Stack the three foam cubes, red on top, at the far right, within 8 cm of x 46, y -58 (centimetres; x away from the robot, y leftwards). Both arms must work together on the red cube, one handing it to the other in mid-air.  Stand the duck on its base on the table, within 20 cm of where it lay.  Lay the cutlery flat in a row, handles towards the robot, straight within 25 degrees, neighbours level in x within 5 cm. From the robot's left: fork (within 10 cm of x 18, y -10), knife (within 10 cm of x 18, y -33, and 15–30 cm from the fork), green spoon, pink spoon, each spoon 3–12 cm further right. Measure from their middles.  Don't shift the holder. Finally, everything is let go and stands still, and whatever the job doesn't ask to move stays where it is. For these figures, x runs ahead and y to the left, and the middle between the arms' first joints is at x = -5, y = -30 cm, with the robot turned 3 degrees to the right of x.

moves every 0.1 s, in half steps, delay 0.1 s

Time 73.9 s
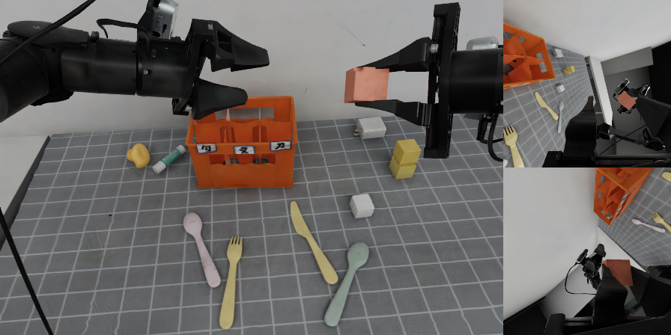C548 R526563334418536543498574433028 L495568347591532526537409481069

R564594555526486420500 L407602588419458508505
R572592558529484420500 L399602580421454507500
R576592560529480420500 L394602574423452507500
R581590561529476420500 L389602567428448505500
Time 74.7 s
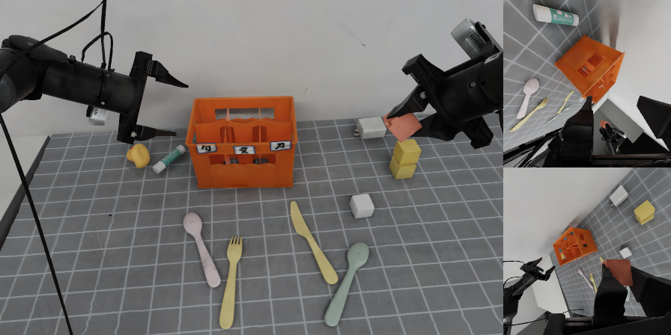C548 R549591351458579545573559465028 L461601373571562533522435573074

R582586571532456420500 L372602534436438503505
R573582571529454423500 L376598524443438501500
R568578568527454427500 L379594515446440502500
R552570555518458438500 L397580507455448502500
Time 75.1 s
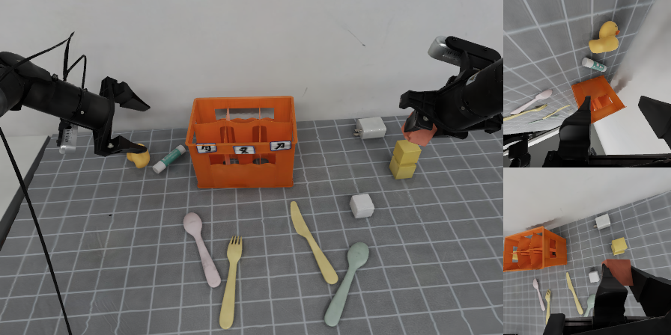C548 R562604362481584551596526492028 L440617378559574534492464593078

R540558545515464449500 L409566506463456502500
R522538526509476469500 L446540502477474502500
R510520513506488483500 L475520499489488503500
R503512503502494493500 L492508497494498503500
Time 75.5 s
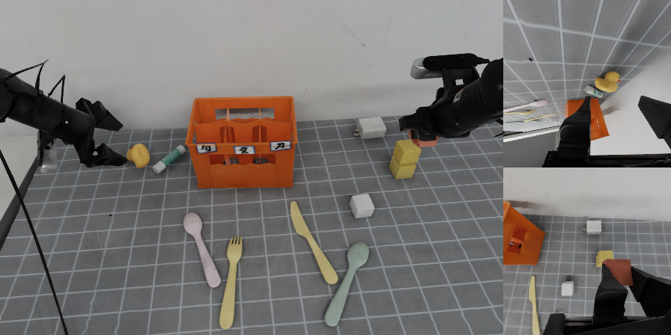C548 R568612369492583555599502510028 L427627379551580533470481593078

R503510500 L497504497
R501512499 L497504497
R500512500 L499504496
R500510500 L500504497
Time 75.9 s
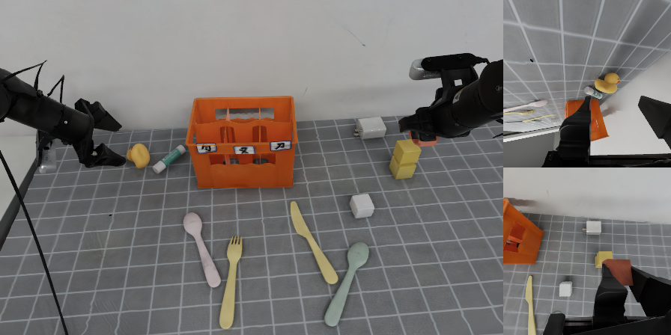C548 R568612369493583555599501511028 L426627379550580532470481593078

R500506500
hold
hold
hold
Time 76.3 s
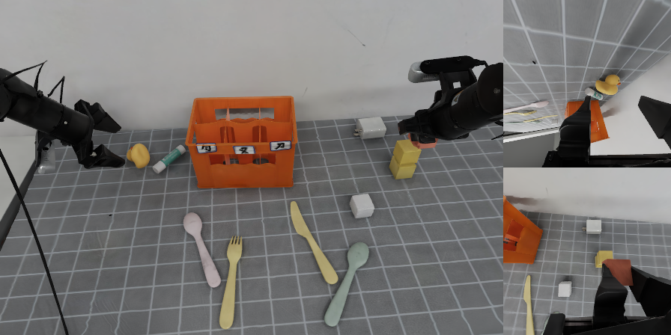C548 R568613369493583555599500512028 L426628379550581531470482594078

hold
R498506521501502499500
R498512544501506499500
R496520548500506500500
R498524538501506501500
R498524518
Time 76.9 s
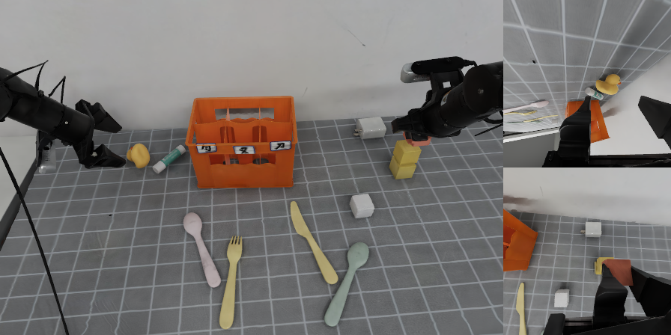C548 R568617374495584555599499511028 L426628379550581531470482594078

R498520510
R498514507
R498516504
R499512501
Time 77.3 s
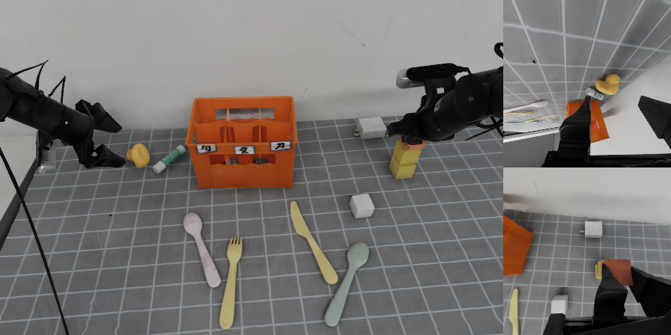C548 R568621376495583555599499510028 L426628379550581531470482594078

R499506501
R500500500501502501530
R500498500501502501530
R500498500500502503519
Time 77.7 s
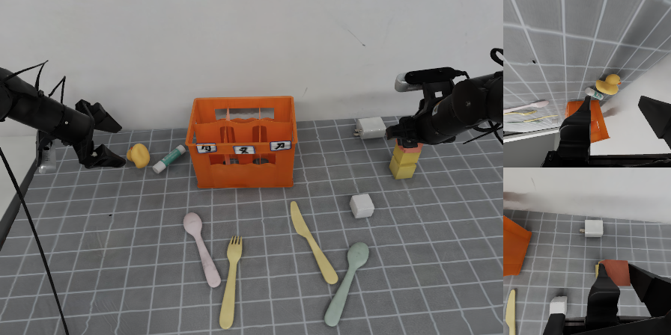C548 R568622376495583555599499511047 L426628379550581531470482594078

hold
hold
hold
hold
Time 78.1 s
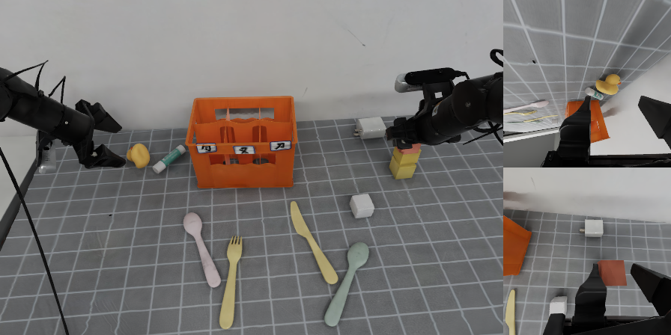C548 R568622376495583555599499510057 L426628379550581531470482594078

hold
hold
hold
hold
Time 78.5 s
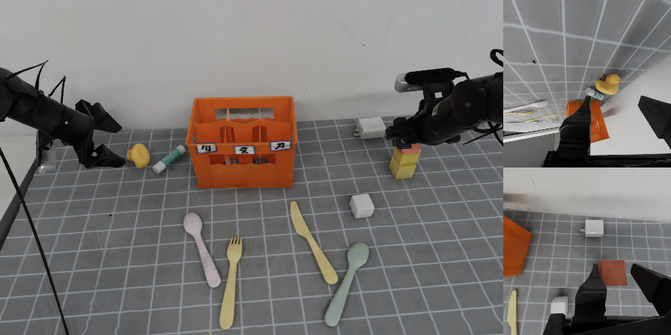C548 R568622376495583555600500510057 L426628379550581531470482594078

R500466492 L514512512501510510500
R503436483 L526522525504520518500
R502416479 L533544523498518516500
R502410479 L534560518493512510500
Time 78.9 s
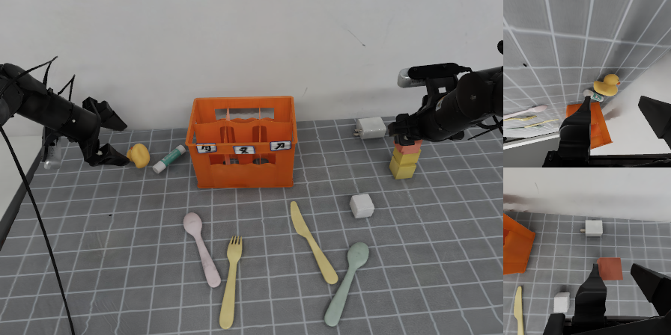C548 R568618374495584554600500509057 L428630382547583530477479595078

R502440484 L522558509491504503500
R502470490 L514550506494502503500
R502490496 L506528503
R501496499 L500510506
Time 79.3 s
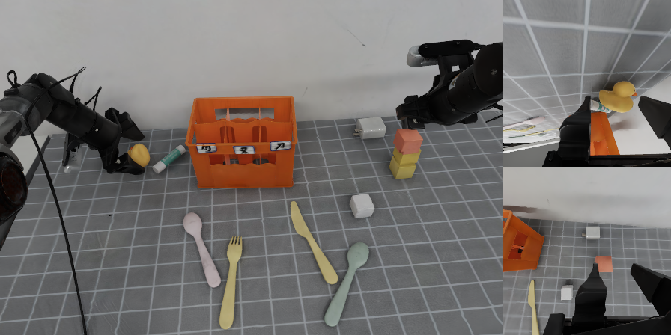C548 R568608372495583555600500510057 L433639383547585524482483597078

R501496499 L497500506501498501460
R500496500 L494498506501498501460
R501496501 L496500504501498501472
L497502503501500501490
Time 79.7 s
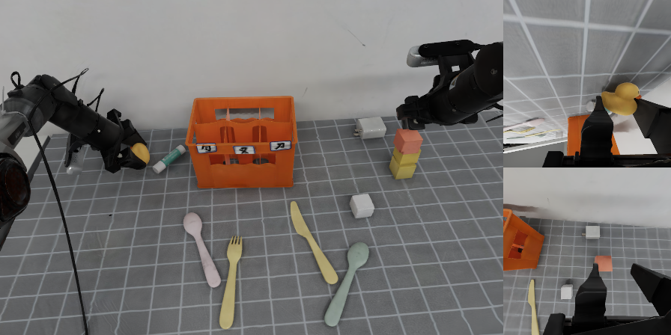C548 R568608372495583555600500510057 L433640383546585524482483597044

L497502503500500500495
L499502501500500500495
L497502500500500500495
L497502500500500500505
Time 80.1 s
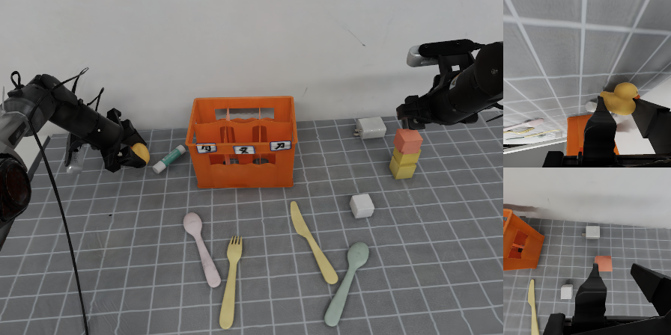C548 R568608372495583555599500510057 L433639384546585524482483597042

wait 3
R472510488492498500500 L497470500507500502507
R444522476483494500500 L496440501517500503500
R406540454472488499495 L480422508531508521500
R380556438463484499495 L463410519543516536500
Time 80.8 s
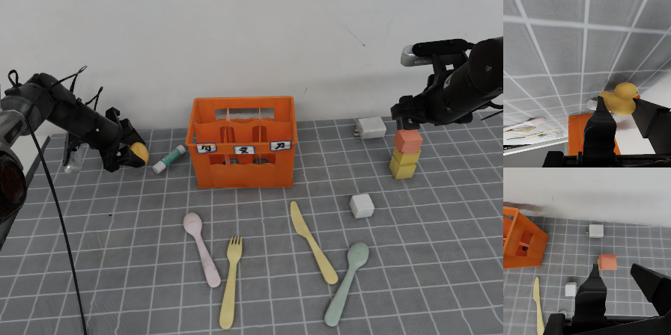C548 R563608370493585552599501512057 L433637383545585526483480596042

R375570421456482495494 L450428526547524552500
R375574409454484492494 L446450524545528562500
R382574397454484489494 L453468523541534566500
R388574391455484488494 L457476522539538567500
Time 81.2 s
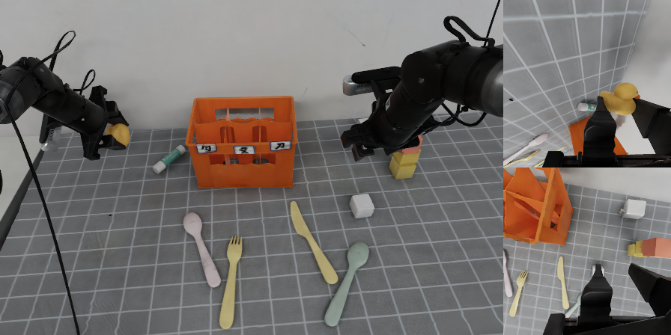C548 R542616358491595531597502523048 L424628387526587542504456590042

R400572383455484485494 L466478522541542569500
R408568380458486482494 L471478522542546570500
R430558395464488482494 L481480524542548570500
R448550411471492484494 L487482524542550570500
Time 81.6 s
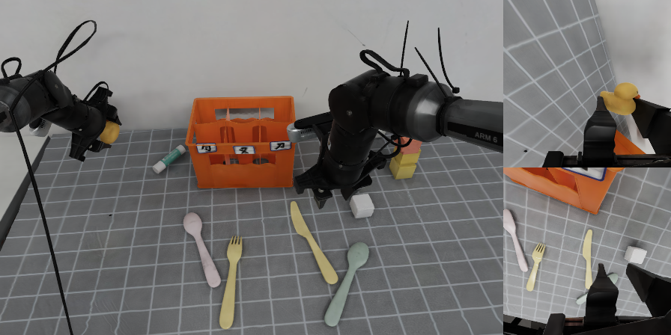C548 R525626340496600509595501533040 L419628389506583555542448574042

R473534446483496488494 L494486520542550570500
R492522472490500493494 L498488518542552573500
R502514490494502494500 L505490511541552575500
R504514493496502496500 L513490505541550575500
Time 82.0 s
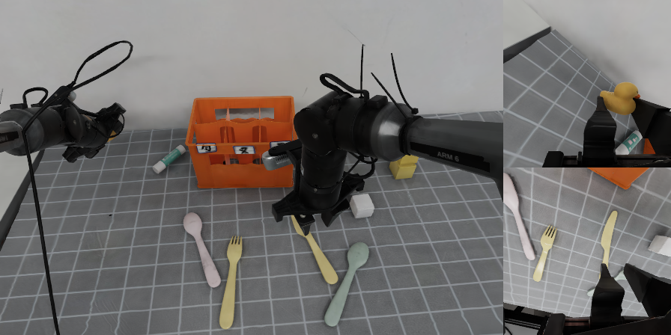C548 R519629332500600501593500536032 L417630391495571570578459547042

R504514493496502496500 L517494492539544576500
R504514493496502496500 L519498485539538573500
R504512493 L516514482531528556500
R504508496 L512532480523520539500
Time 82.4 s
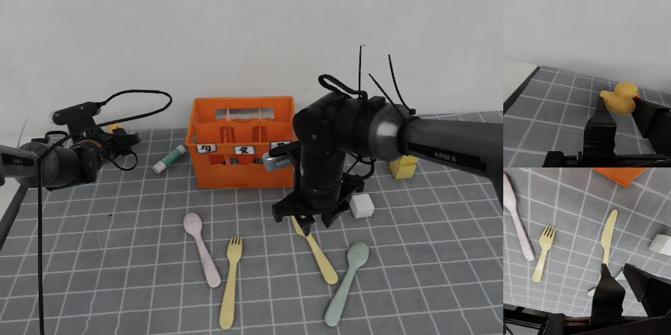C548 R519630332501600500594499535031 L419633389491553584598489517042

R503504497 L506538480514510520500
L506536480507506510500
L505518482504502504500
L503506483
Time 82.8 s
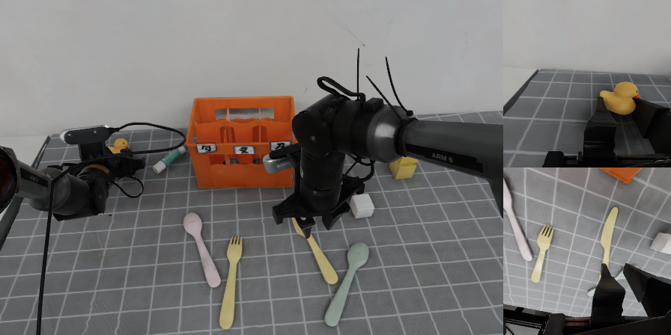C548 R519631331501600499594499535031 L420640386491547588599500511042

L503496489
L503494492
L503494494503500500537
L503494497503500500537
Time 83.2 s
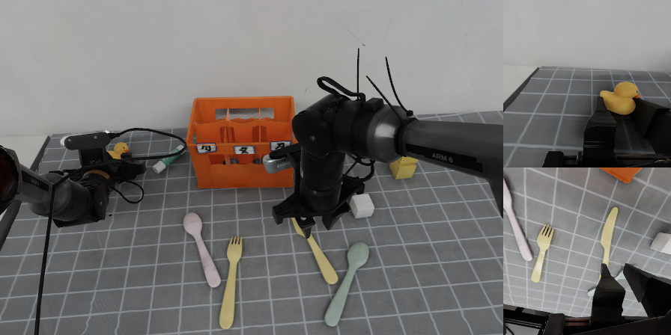C548 R519631331501600499594499535031 L420641384490546588599500511048

L503492497503502500524
L503492497503502500505
L501492499
L501492501
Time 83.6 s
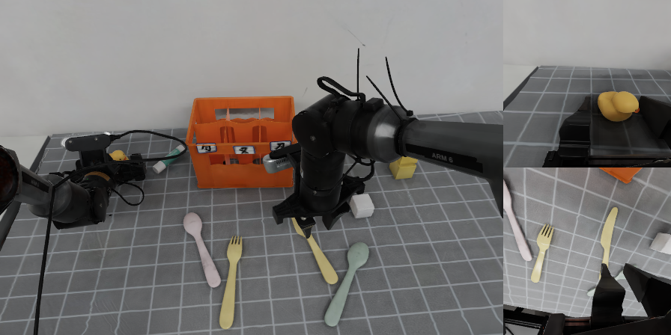C548 R519631332501600499594499535031 L421641383491546588600501510078

L500492503
L499492501
L499494501
L500496500
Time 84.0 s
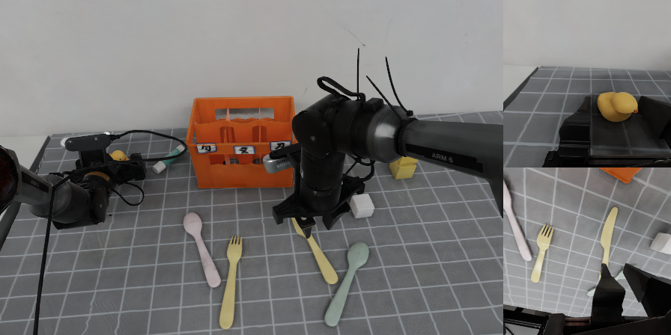C548 R519631331502600499594499535031 L421640384491546588600500510078

hold
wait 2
R500522500 L500482489
R499546501 L502464476
R497560503 L504440460
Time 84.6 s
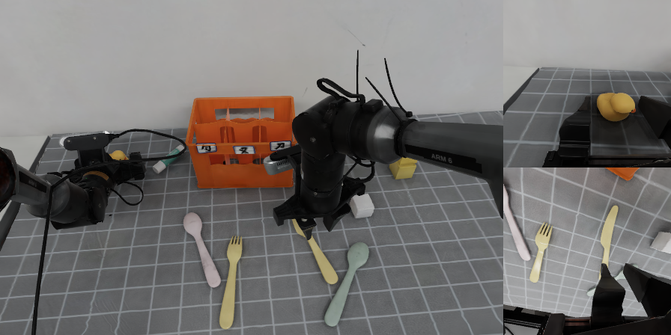C548 R520632331502600498594498535031 L421638383491545589600500510078

R496564507 L505428451
R494552508 L505438453
R494542508 L505452459
R494524508 L506478475
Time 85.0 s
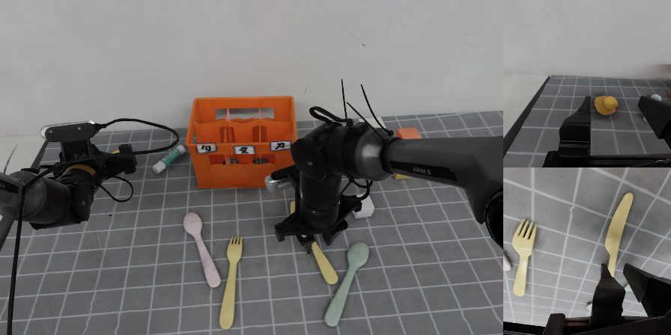C548 R520642330503600497594498535031 L421626376491543590600500510078

R494512508 L503498486
R493512507 L503508494
R493512507 L504510496
R493512507 L503510497
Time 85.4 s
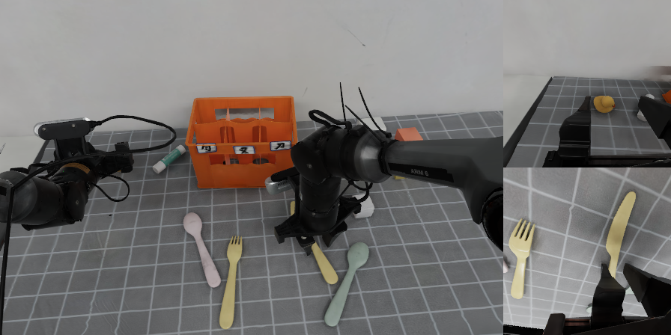C548 R520643330503600497594498535031 L421623374491544590600500510078

R494512508 L503508497
R496512507503498503469 L503508497
R494514508503498503469 L501506499
R498512504501498501484
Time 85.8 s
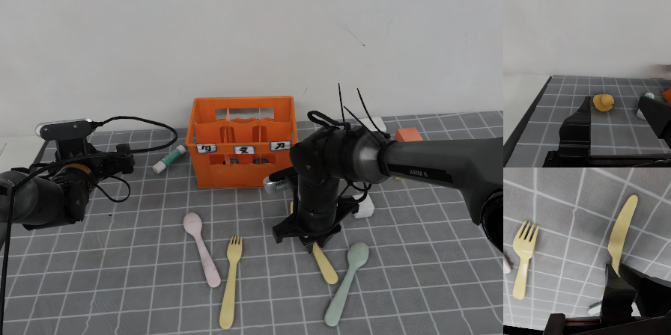C548 R519643331502600499593499536015 L422624374492545589600500509078

R501512501500500500487
R501512501500500500487
R501510501500500500487
R501510501
R501510501
R501512501
R501510501
R501510501
R501510501
R501510501
R501510501
R501510501
R500480500500500500504
R499450496
R479436451500514500500
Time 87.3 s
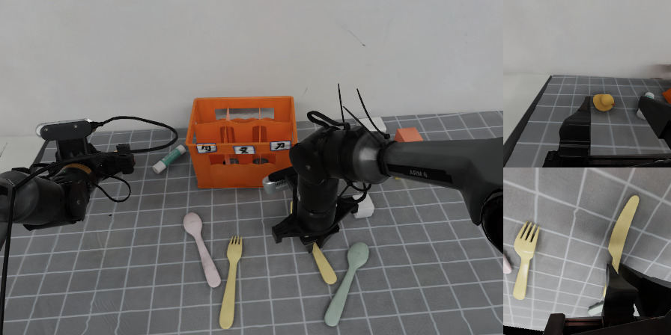C548 R519643331502600499593499536014 L422624374491545589600500510078

R458424410501528501500
R447438371501538501500
R448460350501544501500
R467500385500536500500
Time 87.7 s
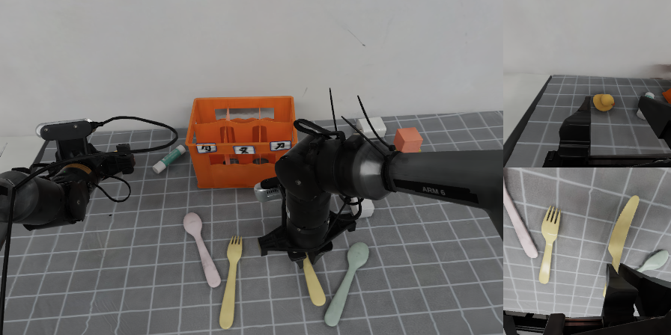C548 R514636316503600499598497521014 L422624374491545589600500510078

R481530425503526503500
R488536470504514504500
R492530491504508504500
R493512498
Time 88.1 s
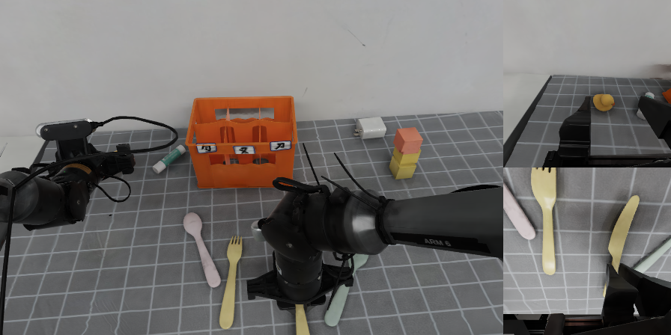C548 R511641303504600499600497508014 L422624374491545589600500510078

R496500501
R496494501501500501518
R496494501501500501518
R496494501501500501511
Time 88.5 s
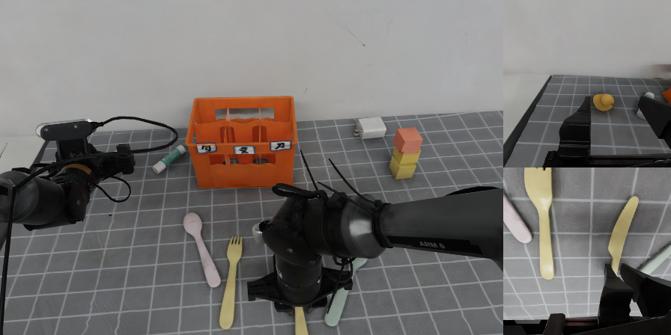C548 R511643303503600499600497507025 L422624374491545589600500510078

R496494498
R497496500
R497496500
R497496500
R497496500
R497496500
R497496500
hold
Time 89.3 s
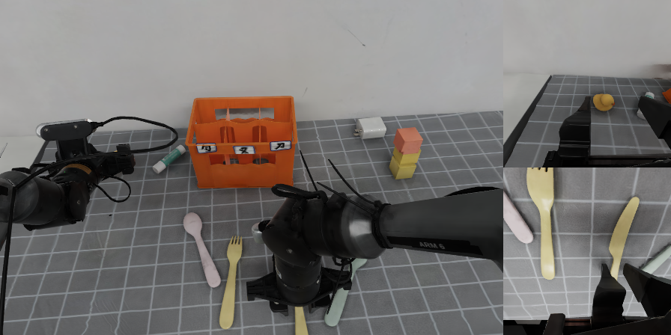C548 R511643303503600500600497507031 L422624374491545589600500510078

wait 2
R500470500 L522480506502504496500
R500442500 L546462511502508493500
R529412511507486504500 L582430516503514486500
R559394521513474507500 L606396521506518480500
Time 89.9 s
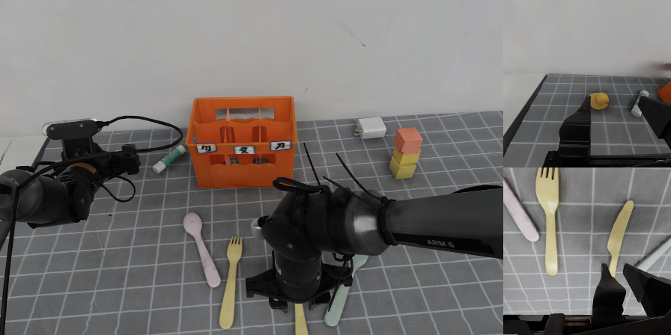C548 R511638304502600500600498507031 L426623374495547588600498507078

R597412524521456508500 L618380517508520476500
R628436524527448505500 L623376507506522478500
R616466514525450501500 L630396489499522479493
R589478512524456502500 L635412474491522479493
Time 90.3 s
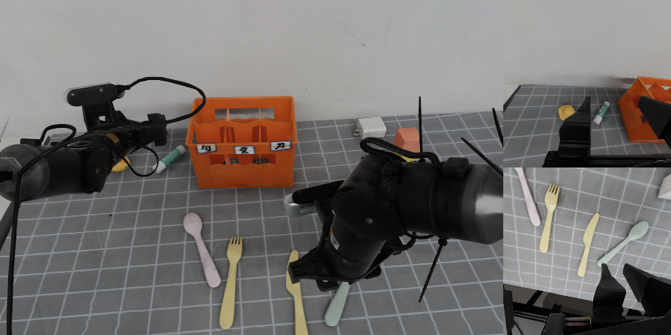C548 R526624306496599510596501528031 L446607376510545589599486496077

R549488508517472500500 L640452452476522481479
R520492506508486500500 L639484437464522485482
R506496506506494500500 L634506420455520490473
R503498506 L627512407452518493481
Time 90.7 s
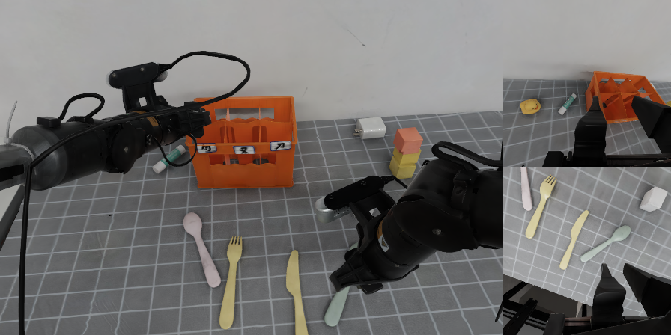C548 R534622307493598517591499542031 L469602368526556579596475487051

R503498506 L599526392448512500485
R503498503 L576540380445512509494
R503498503 L543554371440508518500
L525562363439506523500
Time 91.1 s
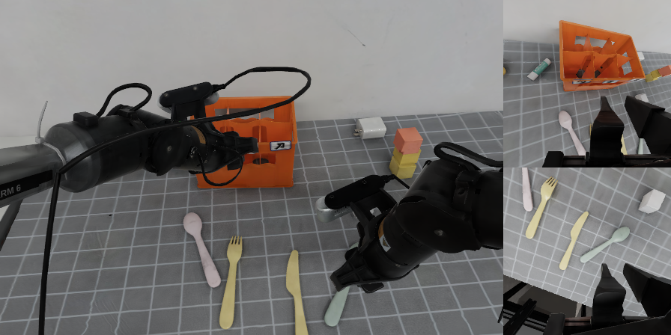C548 R534621308493598518590499543031 L487610349530578554595472487032

L506562362440504527500
L495564361441504531500
L481566361445502535500
L472572361448500538500
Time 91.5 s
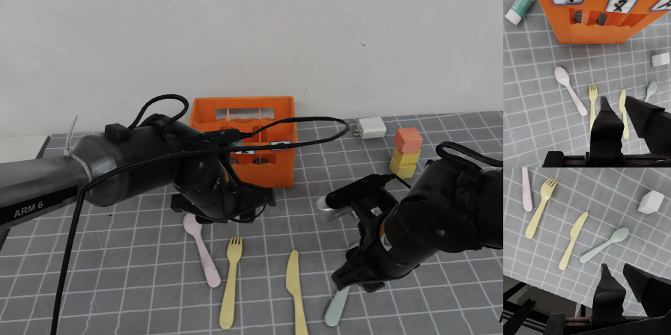C548 R534621308493598518590499543031 L489620327518595524598483491032

L468566382457500536500
L465552409465500530500
L474530450481500521500
L481514477491500511500
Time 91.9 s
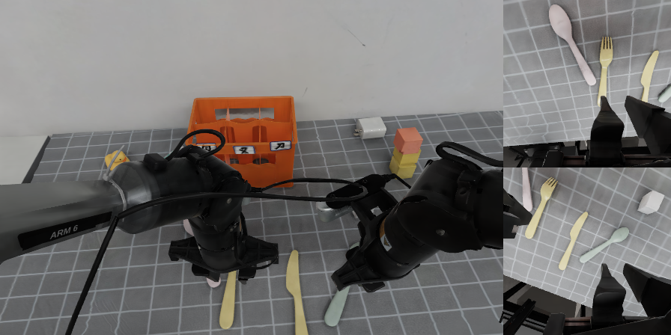C548 R534621308493598518590499543031 L486629308502600501600498493032

L487506493497500506500
L487504495
L489502497
L489502497
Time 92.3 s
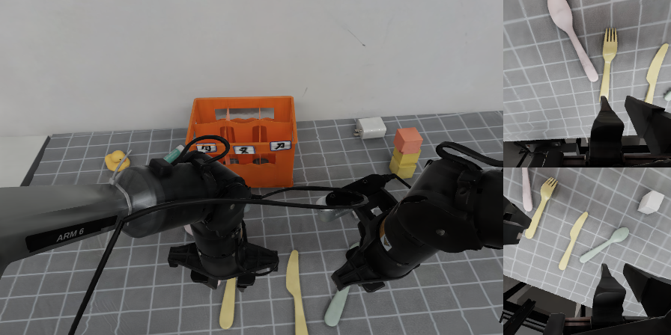C548 R534621308493598518590499543031 L485630307500600499600499493032

L490500498
L493500498
L496500498
hold
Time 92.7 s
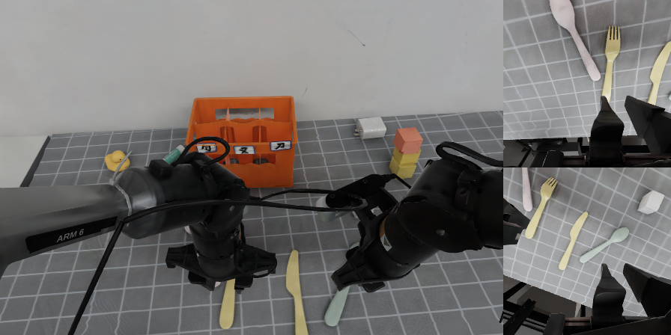C548 R534621308493598518590499543031 L484631306499600499600501493032

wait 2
L500522503
L501544501
L503560503
L506566506
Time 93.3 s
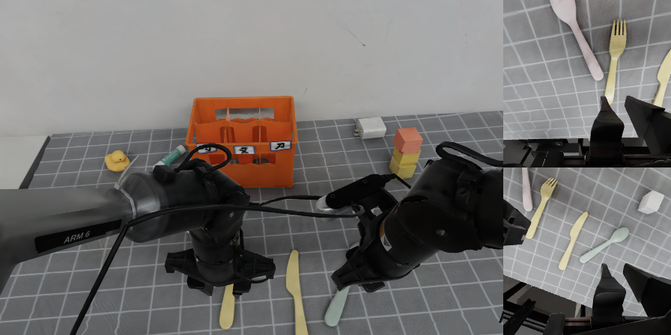C548 R534621308493598518590499543031 L483634305498600497600502493032

L504556507
L504546507
L504528507
L506516506
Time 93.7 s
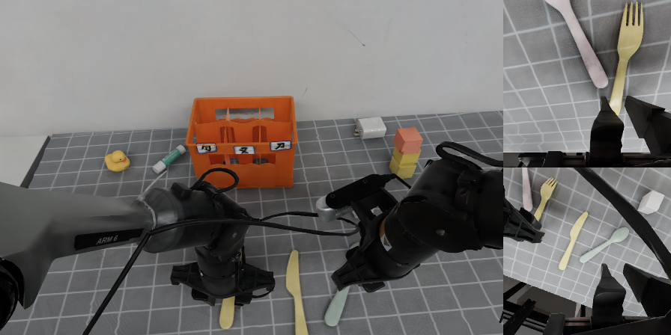C548 R534621308493598518590499543031 L483643305497600497600502493032

L506508506
L506508506
L506508506
L504508507
L504510507501498499468
L506512506501498499468
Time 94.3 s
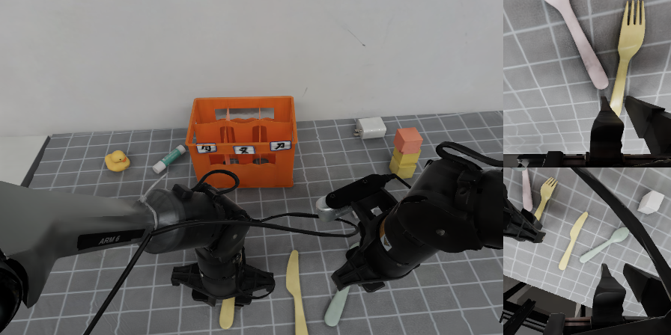C548 R534621308493598518590499543031 L483643305498600498600502493025

L504510504500498500482
L503510503500498500482
L501510504500498500482
L501510504
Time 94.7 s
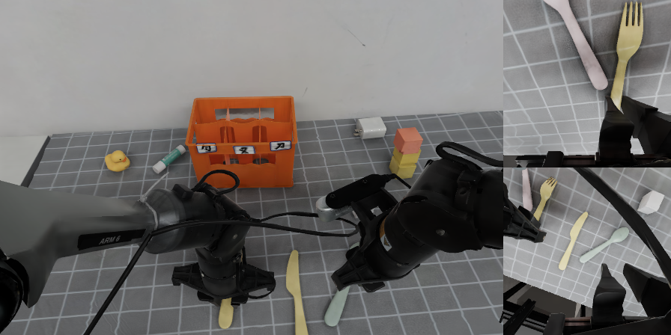C548 R534621308493598518590499543031 L483643306498600498600502493019

L503510503
L503510503
L503510503
L503510503
L503510503
L503510503
L503510503
L503510503
L503510503
R497504503496516501500 L500484503500500500504
R496508504491530503500 L500458503
R493516510484556504500 L463436493500496500500
R490524512479572504500 L428418486501492499500
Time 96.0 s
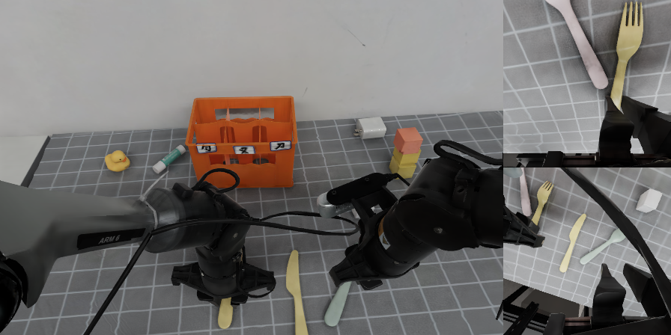C548 R534622309493598518593500535031 L483641305497600497600502494019

R487530512474584502500 L393436469503488497500
R487532510474590502500 L374464452500488500500
R487532507476590498500 L376492436500488500500
R489532505477586497500 L387506434501488499500
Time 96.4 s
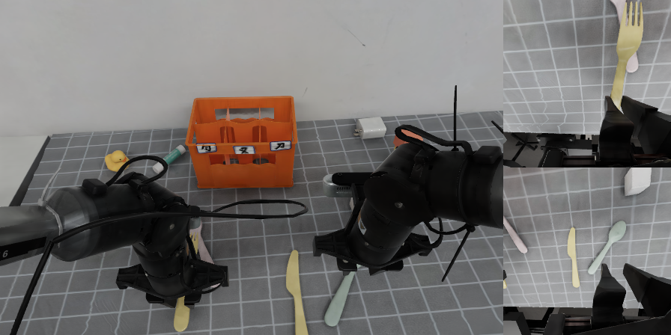C548 R532626311498599510600503492031 L465633300498600497600502503019

R491528503480570497500 L426530454504492499500
R494522500483556497500 L462548478506498497500
R497514497489534497500 L490546498507502496500
R497508494492520497500 L500538506506502497500
